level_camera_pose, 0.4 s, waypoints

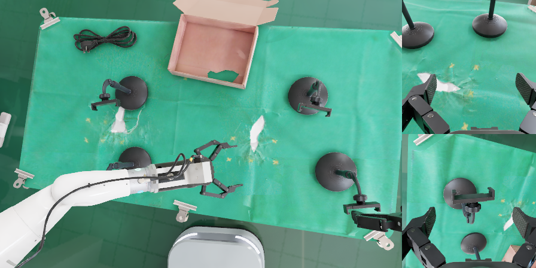R 244 711 -119, -18 98 -4, -98 -18 -9, 99. L -43 846 -28, 86 50 12, 14 0 -99, 99. Camera 969, -18 98 7, 98 18 0
R561678220482598496402482491099 L489712243586550512514500401099

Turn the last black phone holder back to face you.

R561677220482598495402482490100 L489712243585551511513500401100
